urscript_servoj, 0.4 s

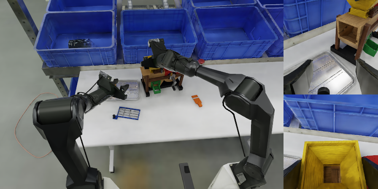R joints 38 116 -102 -39 40 54, 492 -5 194, 76 10 -64, 13 -99 0, 82. L joints 0 102 -42 59 -48 -32, 419 163 132, 71 -62 -34, -66 -75 0, 59. Camera -137 126 733, 62 -7 -78, -11 -99 0
servoj([0.6637, 2.0310, -1.7799, -0.6884, 0.6991, 0.9426]) # right
rq_move(47) # right
servoj([0.0005, 1.7868, -0.7345, 1.0358, -0.8451, -0.5601]) # left
rq_move(104) # left

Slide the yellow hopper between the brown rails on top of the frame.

servoj([0.6556, 2.0263, -1.7731, -0.6948, 0.7036, 0.9373]) # right
rq_move(74) # right
rq_move(103) # left
